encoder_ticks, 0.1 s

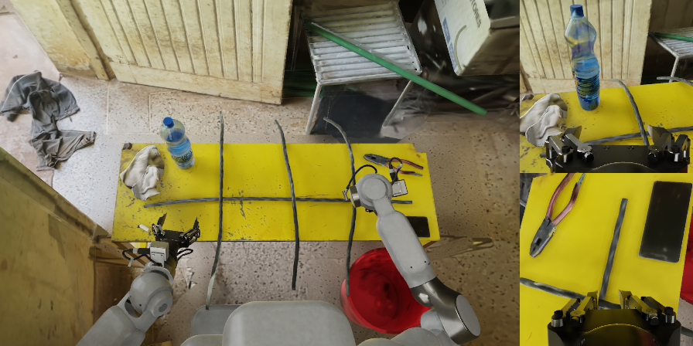R joints -35 45 1 94 125 12 87, 509 -367 109, 26 -20 -95, -95 -21 -21, 27. L joints 83 -41 -18 -137 -60 34 -40, 422 211 220, 81 -11 -57, -13 -99 0, 88. Camera 68 9 1407, 38 -2 -92, -1 -100 2
1644,2559,2061,3123,3472,2180,3039,27,2989,1578,1841,486,1369,2432,1589,88

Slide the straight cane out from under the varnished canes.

1679,2566,2032,3072,3472,2222,3045,26,2989,1578,1841,486,1369,2432,1589,88
